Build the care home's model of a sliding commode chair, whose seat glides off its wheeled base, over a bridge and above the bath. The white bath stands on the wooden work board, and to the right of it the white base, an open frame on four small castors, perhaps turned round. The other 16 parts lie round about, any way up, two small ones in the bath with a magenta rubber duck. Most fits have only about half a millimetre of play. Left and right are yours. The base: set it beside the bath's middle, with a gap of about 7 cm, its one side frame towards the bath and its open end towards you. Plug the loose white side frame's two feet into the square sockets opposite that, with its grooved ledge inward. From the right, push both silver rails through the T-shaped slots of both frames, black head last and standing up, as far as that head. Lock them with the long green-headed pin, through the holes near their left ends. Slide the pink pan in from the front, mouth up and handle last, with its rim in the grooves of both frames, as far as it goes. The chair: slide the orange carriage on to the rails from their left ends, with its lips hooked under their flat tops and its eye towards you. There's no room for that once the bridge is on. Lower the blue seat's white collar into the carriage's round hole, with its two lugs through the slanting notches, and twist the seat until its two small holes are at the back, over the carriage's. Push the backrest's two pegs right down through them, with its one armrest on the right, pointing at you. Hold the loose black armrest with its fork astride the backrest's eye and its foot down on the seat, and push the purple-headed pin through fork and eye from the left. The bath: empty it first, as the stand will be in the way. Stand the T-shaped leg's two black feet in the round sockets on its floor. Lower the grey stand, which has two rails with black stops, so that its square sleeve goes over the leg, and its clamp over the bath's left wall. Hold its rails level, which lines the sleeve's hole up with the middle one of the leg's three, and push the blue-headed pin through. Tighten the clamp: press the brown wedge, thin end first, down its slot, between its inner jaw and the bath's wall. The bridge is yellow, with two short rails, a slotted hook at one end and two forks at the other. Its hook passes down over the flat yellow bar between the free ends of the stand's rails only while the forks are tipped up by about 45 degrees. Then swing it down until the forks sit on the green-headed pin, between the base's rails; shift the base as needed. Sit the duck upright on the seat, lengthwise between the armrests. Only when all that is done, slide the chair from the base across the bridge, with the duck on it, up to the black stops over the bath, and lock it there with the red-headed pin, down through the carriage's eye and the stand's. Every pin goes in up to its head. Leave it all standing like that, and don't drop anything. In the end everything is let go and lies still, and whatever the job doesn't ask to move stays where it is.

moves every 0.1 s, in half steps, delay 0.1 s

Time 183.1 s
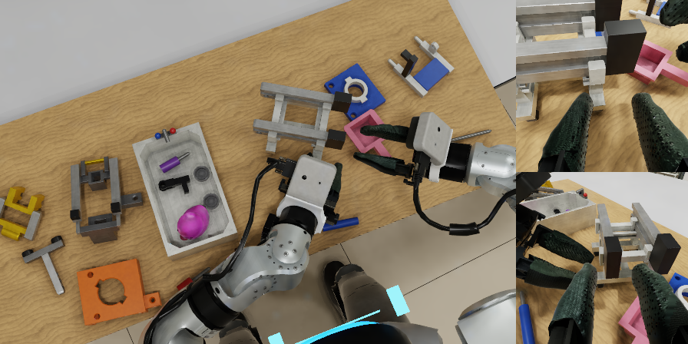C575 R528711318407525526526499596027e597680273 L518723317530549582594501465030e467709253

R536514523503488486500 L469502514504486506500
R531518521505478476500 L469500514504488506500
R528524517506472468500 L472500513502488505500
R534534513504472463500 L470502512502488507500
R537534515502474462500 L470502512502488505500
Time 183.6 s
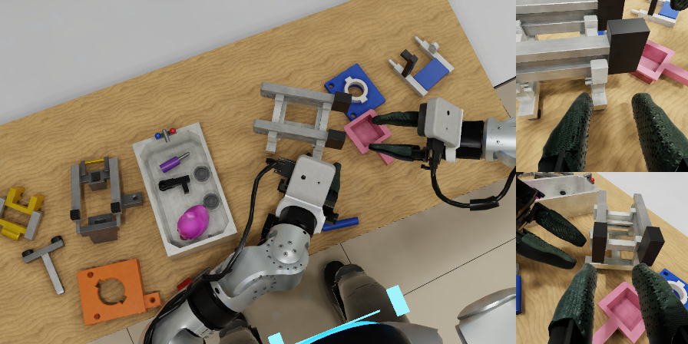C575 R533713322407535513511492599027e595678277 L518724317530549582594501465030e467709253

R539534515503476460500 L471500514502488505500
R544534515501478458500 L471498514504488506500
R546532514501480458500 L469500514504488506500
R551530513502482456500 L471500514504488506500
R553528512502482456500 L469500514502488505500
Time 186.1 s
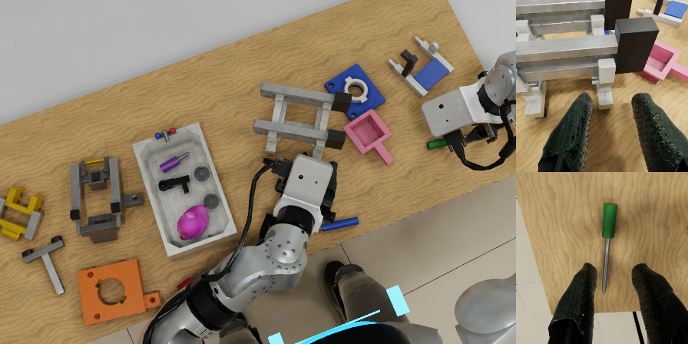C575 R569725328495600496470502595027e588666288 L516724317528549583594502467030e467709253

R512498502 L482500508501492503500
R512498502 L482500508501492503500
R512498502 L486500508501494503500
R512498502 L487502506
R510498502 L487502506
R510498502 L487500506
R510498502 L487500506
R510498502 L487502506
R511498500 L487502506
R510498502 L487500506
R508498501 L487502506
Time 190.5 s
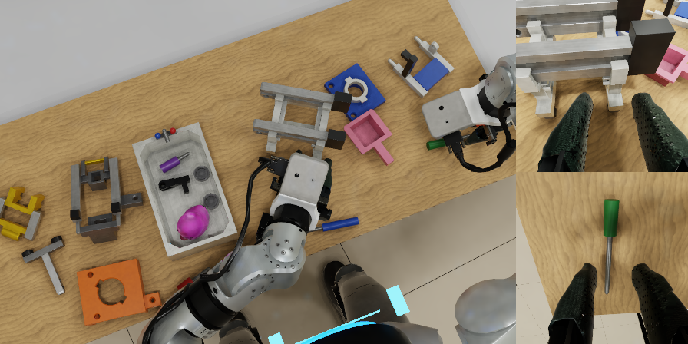C575 R570727328495600496472503596027e588666288 L514724318524549584595503470030e467709253

R503520497
R503520497
R505520498
R505514498
R505514498
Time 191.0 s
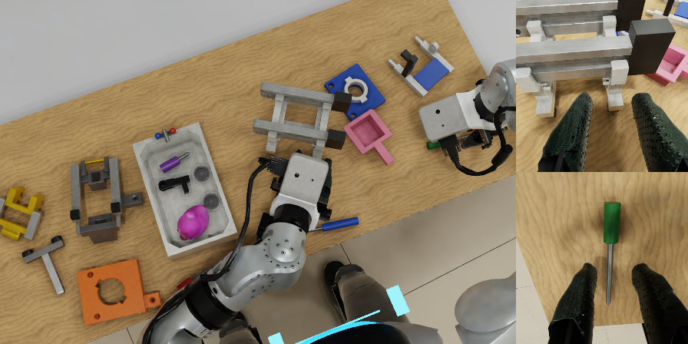C575 R570731327495600496474502596027e588668288 L514724318524549584595503470030e467709253

R505514498
R503514497
R503514497
R505510498
R505508498
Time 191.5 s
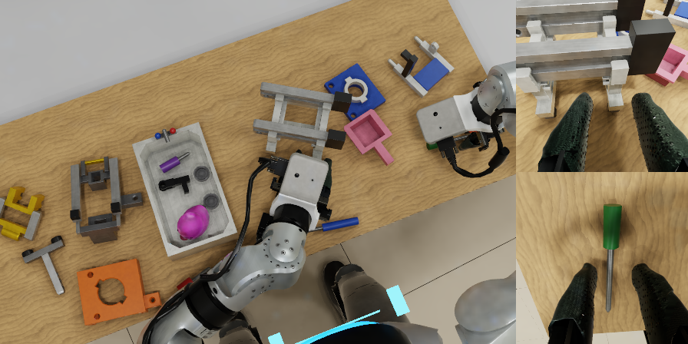C575 R570733328495600496474502596027e588669289 L514724318524549584595503470030e467709253

R505504498
R503504497
R503504497
R504504495
R504504495
R503502497
hold
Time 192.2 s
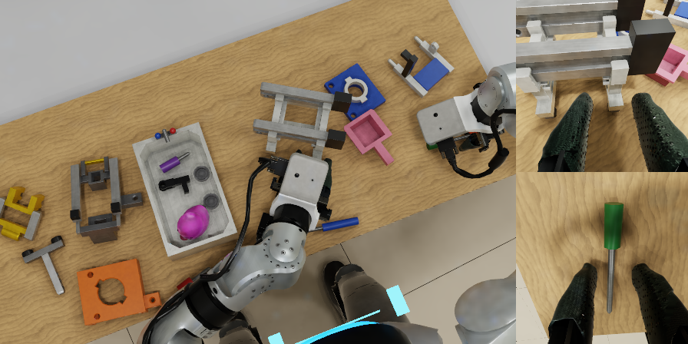C575 R570734327495600496474503597027e588670289 L514724318524549584595503470030e467709253

hold
hold
hold
hold
R503502497
R503500499
R500500500
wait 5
R497498501500500500473
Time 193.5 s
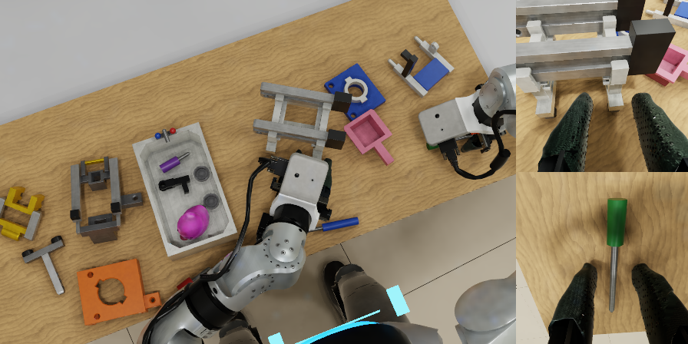C575 R571734327496600496474503597027e588670289 L514724318524549584595503470030e467709253

R497498501500500500473
R497498501500500500487
R497500501
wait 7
R492482499 L491480495
R484464498 L485460490
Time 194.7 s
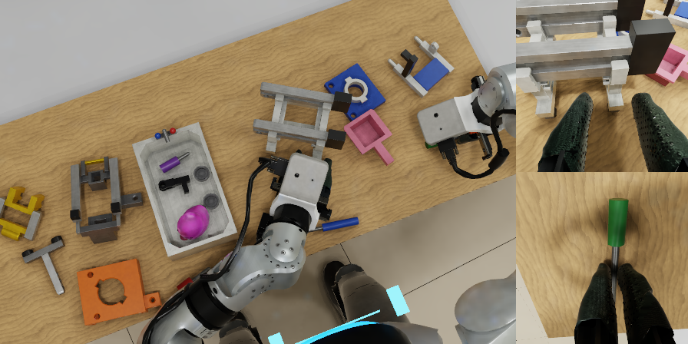C575 R571734328496600497474502597005e588669289 L514724318524549584596504471030e466708253

R459446495503500510497 L480436490499510502500
R438440493507502520497 L477426493501518503500
R425444490507500526497 L477438493500524504500
R421450488507500526497 L484450492500530504500
R422452491508500524497 L488458493502532505500
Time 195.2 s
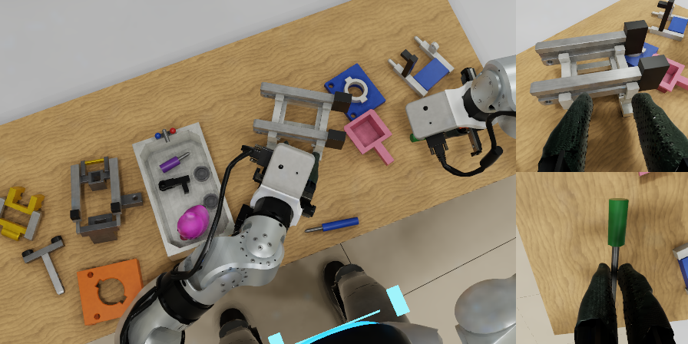C575 R561723326487599500474497597005e588665288 L509711317530549582592507462030e460702256

R423456489507500522497 L487458495503532503500
R421458488505500521497 L484458496506530502500
R422462487503498520497 L481458499506528500500
R422464487504498519497 L478458500508528501500
R420466484502498516497 L475456503511528500500
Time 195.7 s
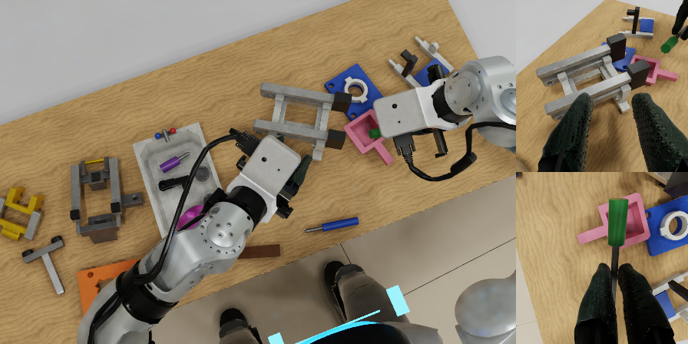C575 R544715324472596504474489596005e587664290 L506704315549549572580509440030e452693255

R422466485502498516497 L477454504511526500500
R425468484501498515497 L477454504513526499500
R425470484501498513497 L478456502516526498500
R423470483501498513497 L476458501516526498500
R425472484501496513497 L476458501518526498500
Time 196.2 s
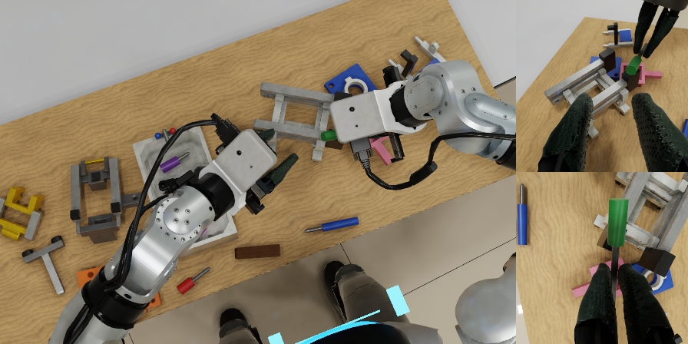C575 R526708321461592504473484595005e580665295 L502696314564543563565513425030e447687251

R425474484499496513497 L473460502519524501500
R425474484500496511497 L471460502522522500500
R425474484500496511497 L472462500522522500500
R427478484501496509497 L473464498523520501500
R427478482499496508497 L471466497523520502500
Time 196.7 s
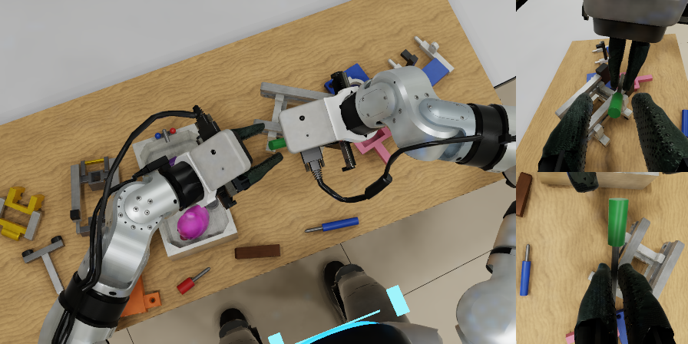C575 R508702316453588502469481593005e569667301 L498690313576536554549523416030e445684248

R427480482499494508497 L469466497528520505500
R427480482499492508497 L465464497533520504500
R444486489502494507497 L471468497529514503500
R454486493504490506497 L469470497530514505500
R455488493504486506497 L469470492535516509500
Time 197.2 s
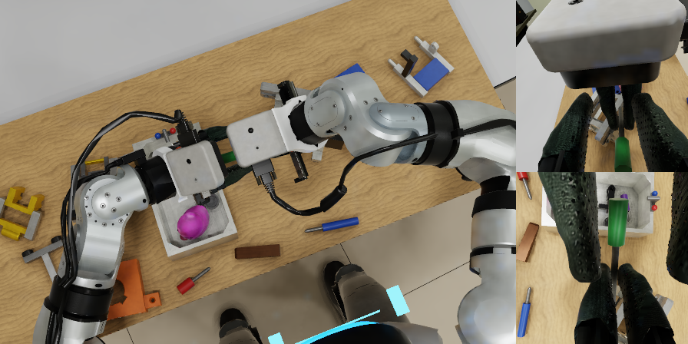C575 R493699311448585497464481591005e556666304 L494685311583529547534540415030e444685247

R465488495502488505497 L466472493540514513500
R484492498501494503497 L468476490542514514500
R495494502 L470480488543512517500
R494494498 L472482489544510519500
R496494500 L474484490543506521500
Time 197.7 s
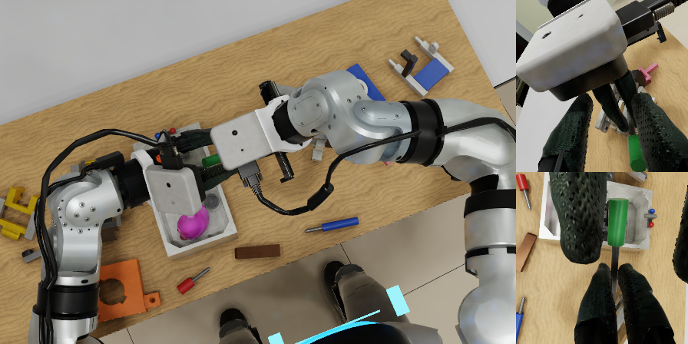C575 R488698311447585495459480589005e553666304 L489682309586526544518565426030e444686246

R496494499 L474486490543504523500
R496494499 L474488490539502526500
R496494500 L476490491539500526500
R496494500 L476492491539498528500
R496494500 L478494489539496528500
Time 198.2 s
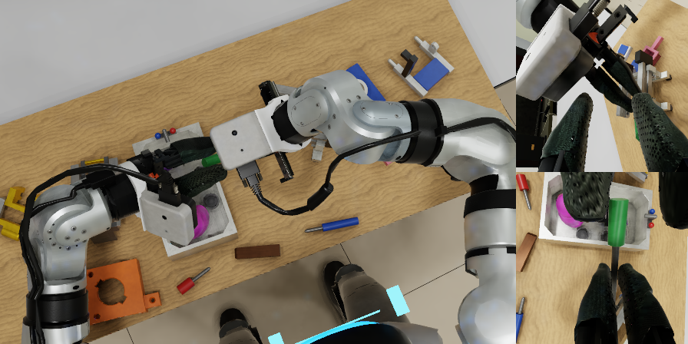C575 R488698311447585495459480589005e553666304 L485682306583529548500585448030e443686243

R496494499 L483494489540496530500
R496494499 L485494490538494530500e495506474
R496494499 L487494490538492530500e496506473
R496494500 L484492492537490532500
R496494500 L484492492536488533500
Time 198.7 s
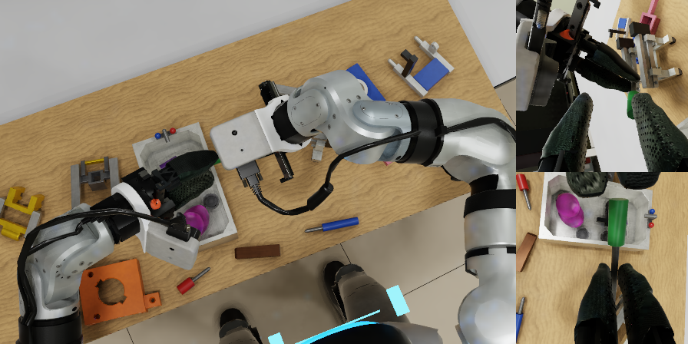C575 R488698311447585495459479589005e553666304 L482685304573534559481594471030e442687238

R496494500 L486494492534488533500
R496494499 L487496495533486532500
R496496499 L486494497533484532500
R496496499 L486494497533480532500
R496496499 L486492497533480532500
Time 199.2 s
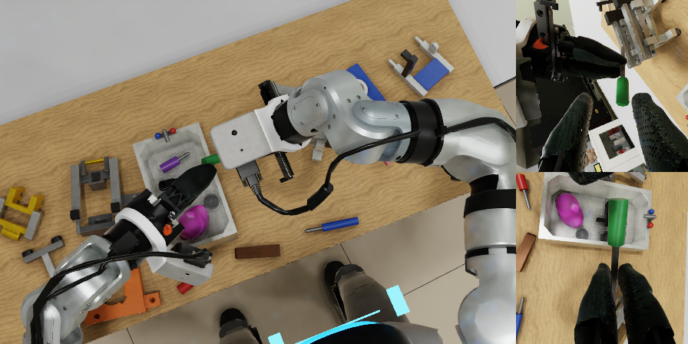C575 R488698311447585495459479589005e553666304 L480687302559535572459591489030e441688230

R496496499 L487492499527484525500
R496496499 L487494499521488519500
R497496501 L487500499515490512500
R497496501 L488502498512490509500
R498496499 L491496501507494505500
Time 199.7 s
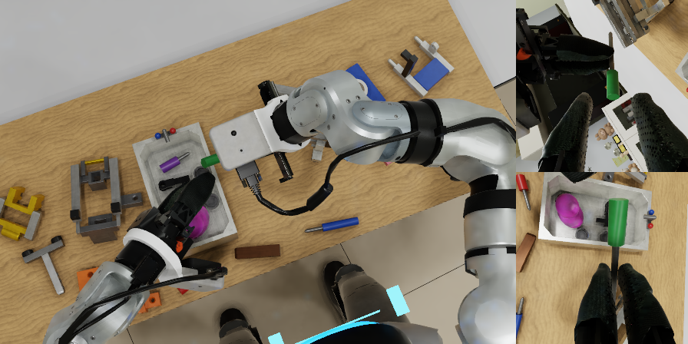C575 R488698311447585495459479589005e553666304 L478689301547533582445584498030e442690224

L493492502506496502500
L495492502
L495494502
L495494502
L495494502
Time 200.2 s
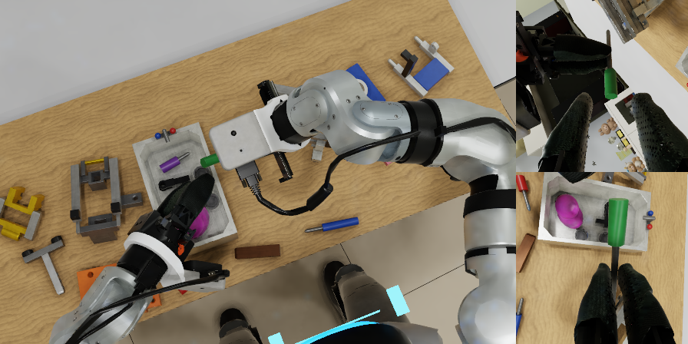C575 R488697311446584496459479589005e553666304 L478689301545532583443583499030e443690223

L495494502
L495494502
L495494502
L495494502
L496496500
L496496500
L496498500
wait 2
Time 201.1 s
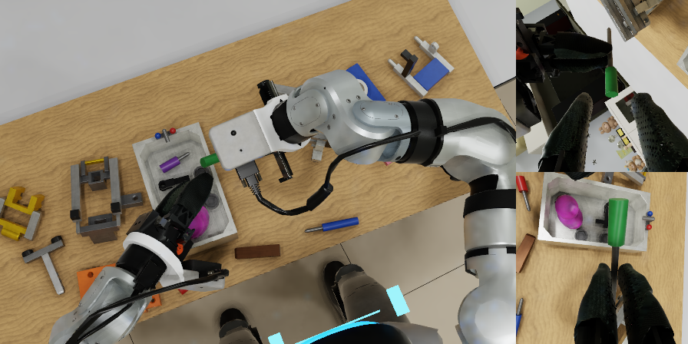C575 R488697311446584496459478589005e553666304 L478688301545531584444583500030e443691223

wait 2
L502504507
L507508516
L509512521499500497500
L507518522
L507516522
L507512520
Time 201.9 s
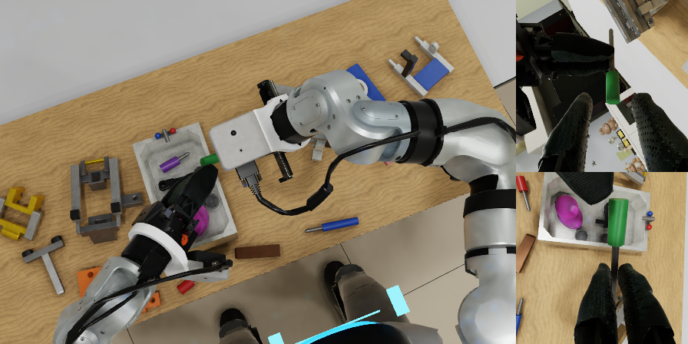C575 R488697311446584496459478589005e553666304 L479689304546530584445584500030e443692226

L508510518
L507510516
L506508513
L505506510
L505504510
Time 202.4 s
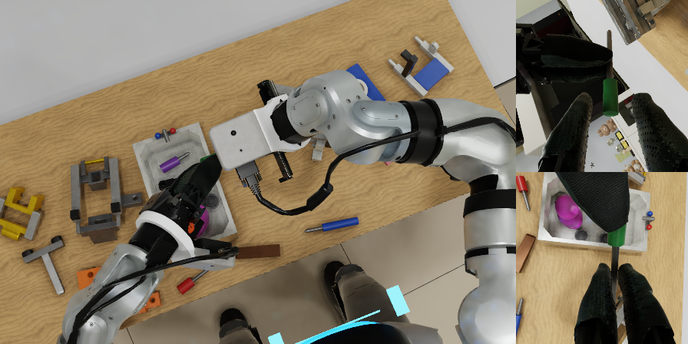C575 R488697311446584496459478589005e553666304 L481691307546530584445584499030e444694230

L506504511
L506504511
L503502508
L500502504
hold
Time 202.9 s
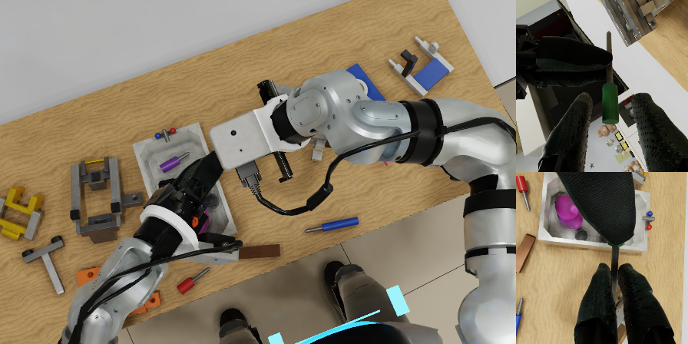C575 R488697311446584496459478589005e553666304 L482692309545531584445584499030e444695231

hold
hold
hold
hold
hold
L502498501502500501470
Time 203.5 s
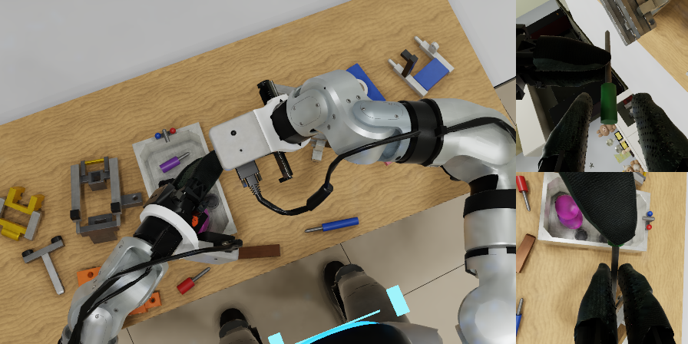C575 R488697311446584496459479589005e553666304 L481692309545531584445584499030e444695232

L502498501502500501470
L502498501500500500483
L500502500499500502489
L498502499500500500489
L498502499500498500489
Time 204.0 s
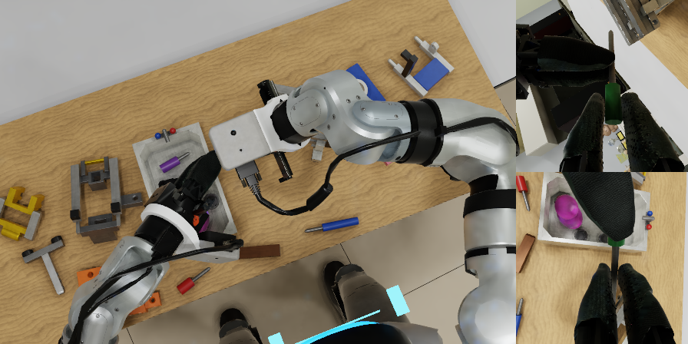C575 R488697311446584496459479589005e553666304 L482691309546530584445584500011e444695232

hold
hold
hold
hold
hold
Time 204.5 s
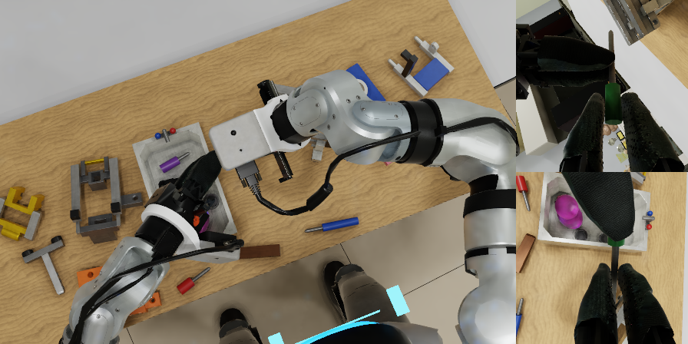C575 R488697311446584496459479589005e553666304 L482692309545530584445584500011e444695232

hold
R500500500500500500533
R500500500500500500533
R499500502500500500523
R500500500500500500505
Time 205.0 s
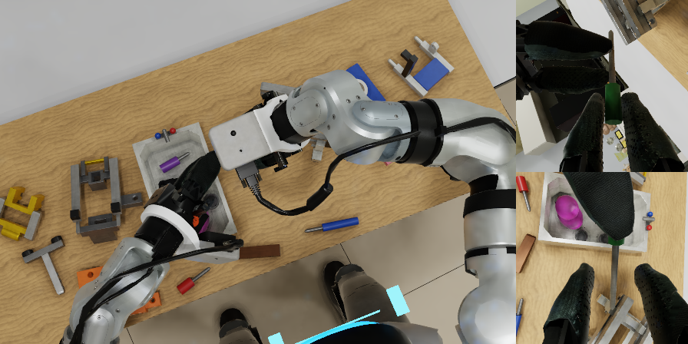C575 R488697311446584495459478588034e553666304 L481692309544530584445583499011e444695231

hold
hold
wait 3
R510488502
R518474503
R523464501
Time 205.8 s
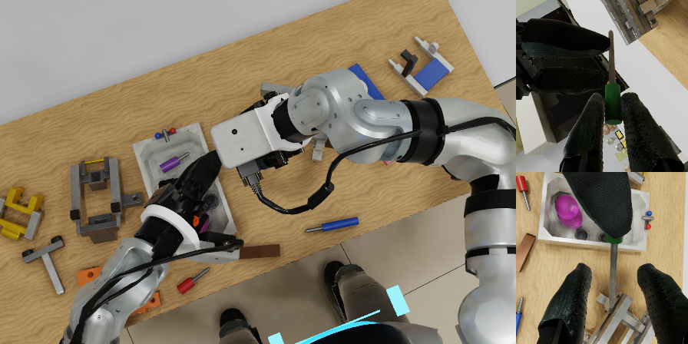C575 R489696311446584496459478589036e553665304 L482692309545530584445584499011e444695231

R523464496
R532472502497504501500 L496500500501506487490
R538480506495510502500 L492502499500512472490
R552494516491520507500 L486504499499514463490
R561508524486528509500 L486502497499516459490
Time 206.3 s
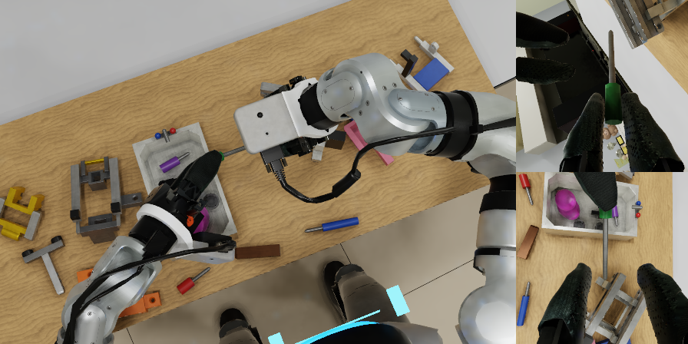C575 R496689313445583498464478591036e560662303 L481692309551525582454589502011e444695231

R566516530487532512500 L488502498498514461490
R563518531489530513500 L491502496498512461490
R548514525491522512500 L493504497499508470490
R547516527491522512500 L493504497496506471490
R552520531491522512500 L493504497495506470490
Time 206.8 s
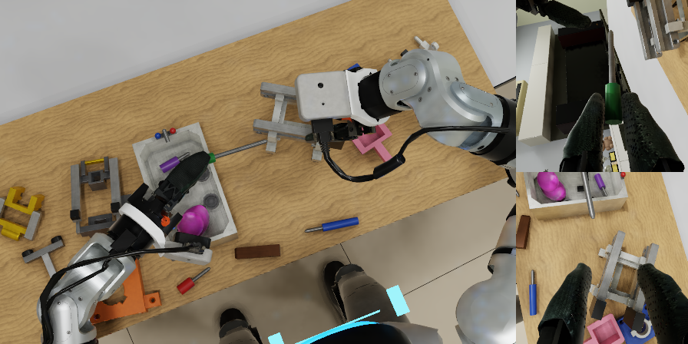C575 R510693320439579503488486598036e573667299 L479692309563510577479598505011e445697231

R553524529492522510500 L495504496495506470490
R550524532492524510500 L493506495493506467490
R553528536491526512500 L493508495494506466490
R545524533492524510500 L493506495495504470490
R541528533491526512500 L493508495492504467490
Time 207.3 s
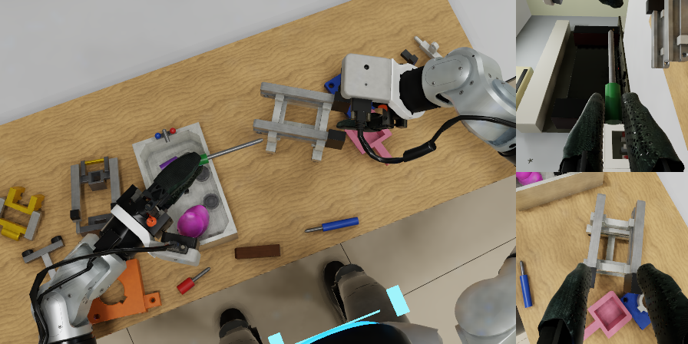C575 R521700327435576509507494600036e581673294 L477693309566497575502600502011e447699231

R540534535489530513500 L491508495489502461490
R531544529490528509500 L489510496487500456490
R515542523495518509500 L489508496487500456490
R504528512499508504500 L491508496484498457490
R506514507 L491510495484496457490
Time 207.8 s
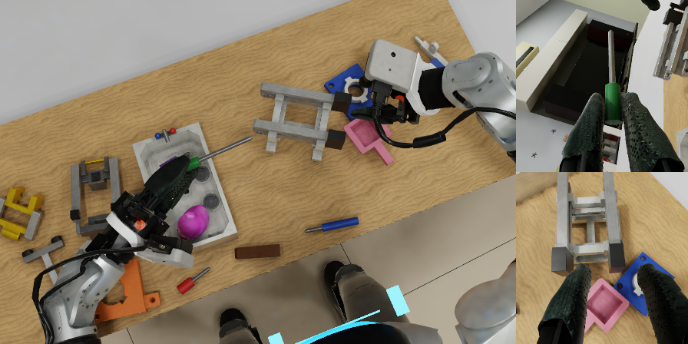C575 R527708332432572516525502597036e584678291 L474694308563485576530595494011e449702230

R504506501 L493514495480492458490
R504506500 L497512497481490460490
R504506500 L501512498478488462490
R504506500 L501512498478488463490
R504506500 L503512497477486465490
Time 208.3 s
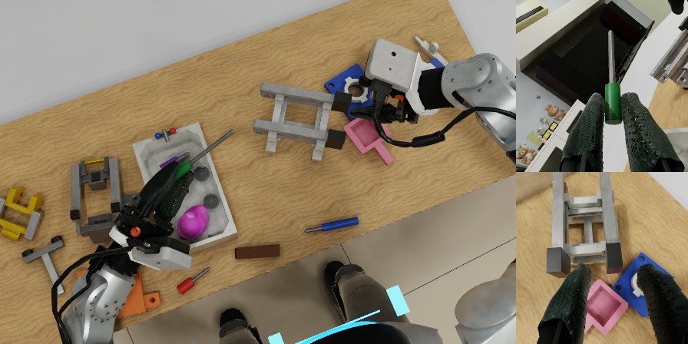C575 R527708333432571517525502597036e584678291 L471698308550480585558580485011e451705225

R504506500 L506514496476484469490
R503506499 L510518497472482472490
R503506499 L511518498471480476490
R503506497 L514520497469480479490
R503506497 L517522496469480481490
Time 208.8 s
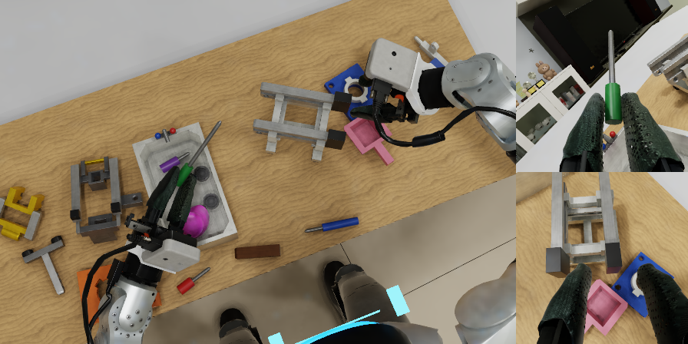C575 R527708333432571517526502597036e584678291 L471702307532489594577561481011e452705218

R503506497 L521526495465480484490
R503506497 L526530493464478488490
R503506497 L533536492460480493490
R503504499 L535538492460480497490
R503504499 L542540493458482503490
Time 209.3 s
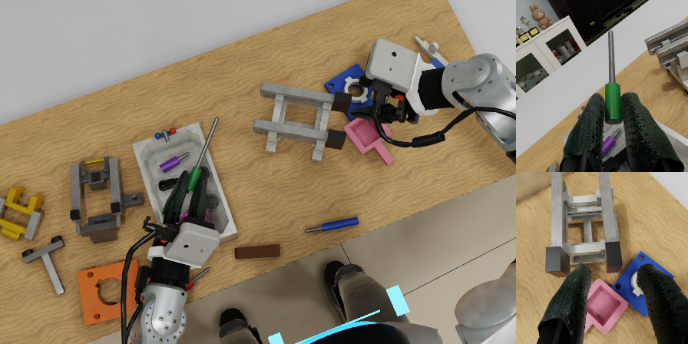C575 R527708333432571517526502597036e584678291 L474708307514511598586548483011e453706218

R503504499 L542544491456484509490
R503504499 L544546487457490516490
R503504499 L536548486460494519490
R503504499 L527540487469496518490
R503504499 L521532489480498512490
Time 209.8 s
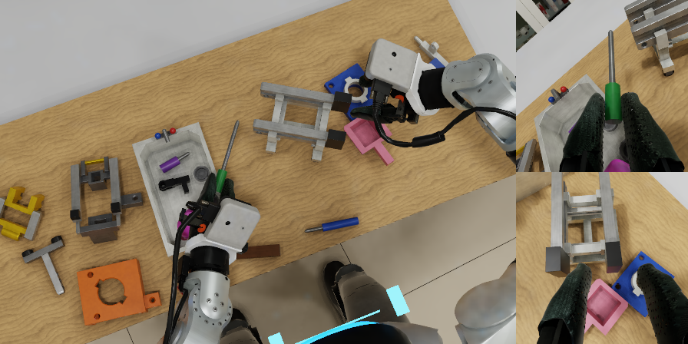C575 R527708333432571517526502597036e584678291 L482714307502537593585548479011e457711233

R503504499 L518526492491500507490
L517518496
L517514500
L517512500e500498506
L519512501499502502490e499496508
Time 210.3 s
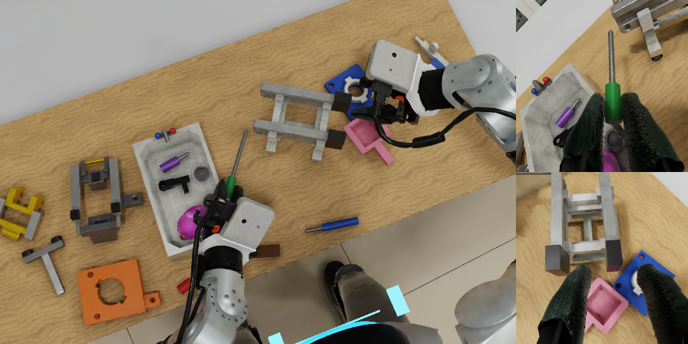C575 R528709333432571517526502597036e584679290 L485718307499543590584550477011e461713237

L522514498
L513508499
L510502497
L509500499
L509500499
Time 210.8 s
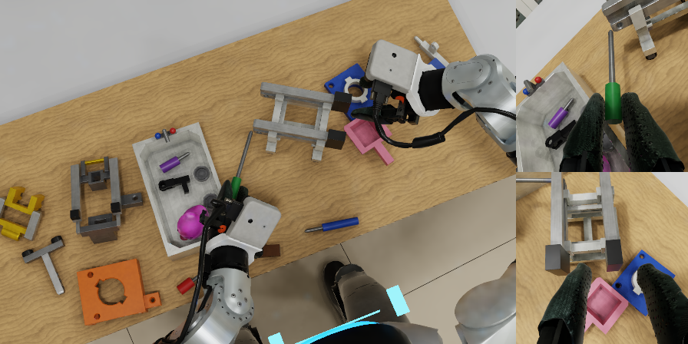C575 R528709333432571516526502597036e584679290 L486720307499544590583550476011e460712238

L507500498
L507500498
L507500498
L509500499
L509500499
L507500498
L506500500
L506498500
L507500498
L507500498
L507498498e482484508
L509498499e461464517
L512504496e451448522
L513510494e453442522
L514512492496502494490e458440525
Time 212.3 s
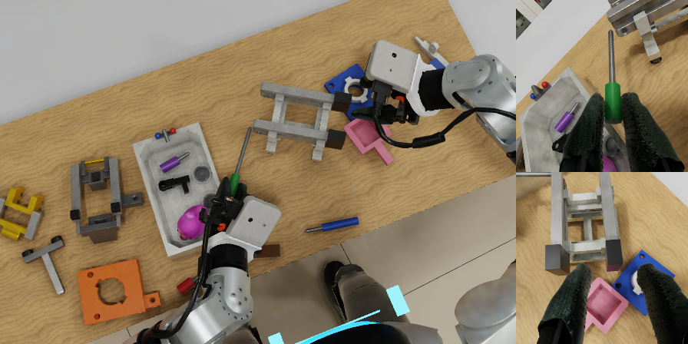C575 R528709333432572517526502597036e584679290 L486718307498542591582552477011e454706240

L514514492496502494490e476456518
L507514492495500496490
L508510495
L506508496
L506506496
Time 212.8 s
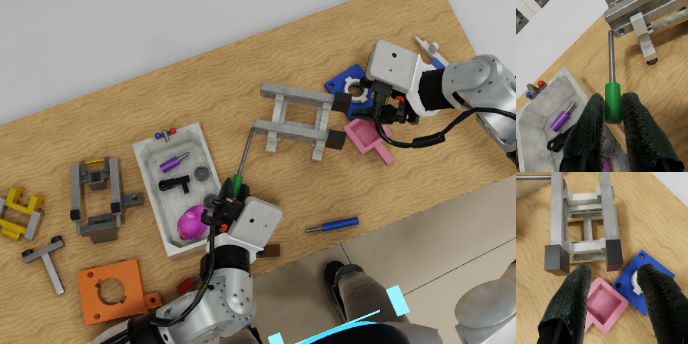C575 R528709333432572517526502597036e584679290 L487719307499543590583550477011e449698243

L505504498
hold
hold
hold
hold
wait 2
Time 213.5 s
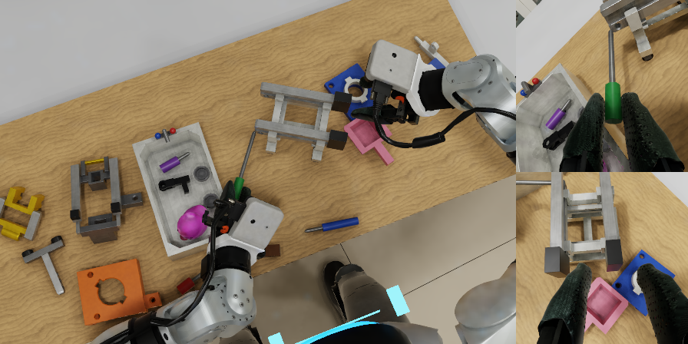C575 R528709333432572517526502597036e584679290 L487720307500544590583550476011e449698243

hold
R492510505502490501500
R485518511503482499500
R486518514504484500500
R488516508503492499500
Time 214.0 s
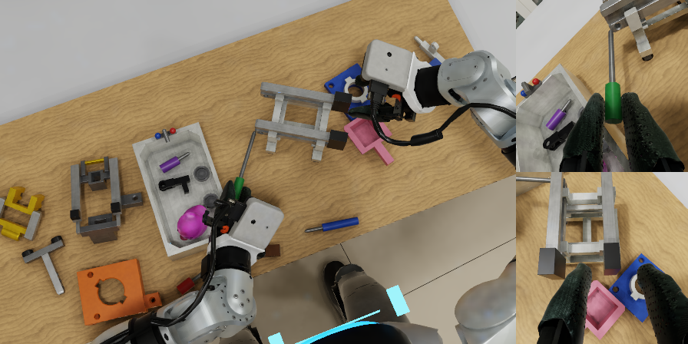C575 R526711334431571514520500598036e583679291 L487720307500544590583550476011e449698243

R488514504
R486510503
R485508505
R488504504
R490504505
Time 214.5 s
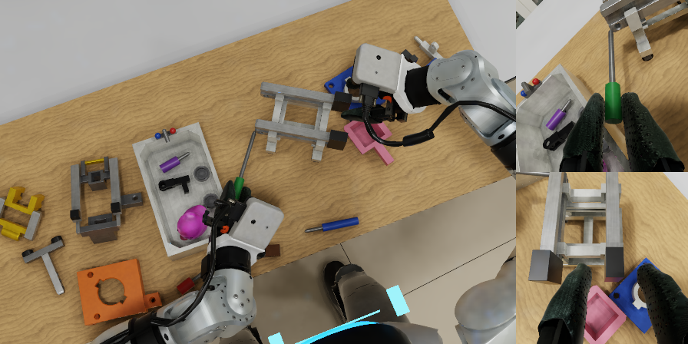C575 R524714334431572512517501599036e581681292 L487720307500544590583550476011e449698243

R490504505
R487504506
R487504506
R490502505
R492498503
